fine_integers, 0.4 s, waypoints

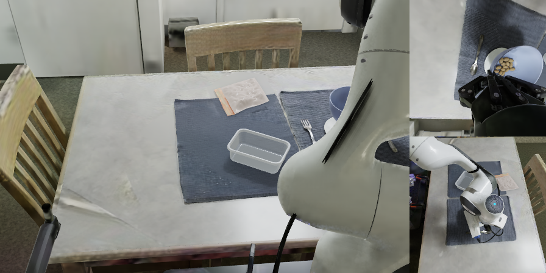R 606 -308 106, -5 14 -99, -27 95 15, 5. Camera -404 261 837, 77 -6 -64, -8 -100 0
60577,-30755,10576,4295,-30759,-2293,536

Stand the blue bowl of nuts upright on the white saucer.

60633,-30478,10348,4311,-30765,-2309,12
